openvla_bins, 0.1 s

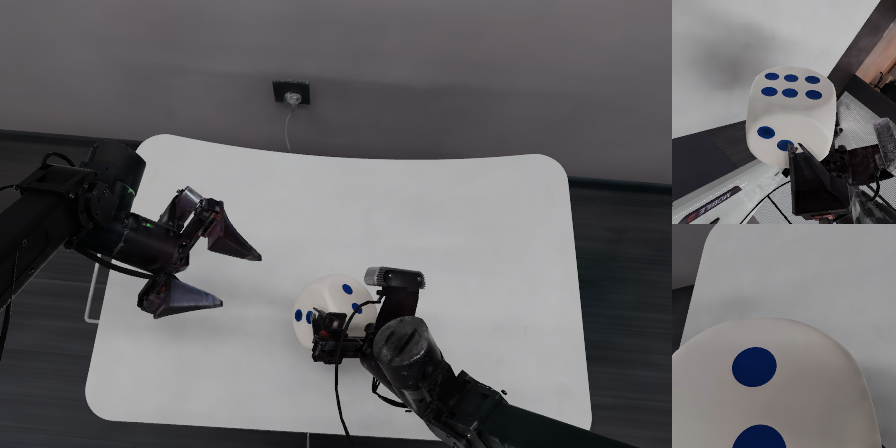R 5 120 790, -53 -34 78, 79 14 60, 73. L -127 67 751, 79 37 49, 60 -67 -45, 88. Camera 899, 1 -39 -92

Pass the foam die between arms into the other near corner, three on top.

123 127 127 127 123 125 97 128 128 128 128 129 127 255
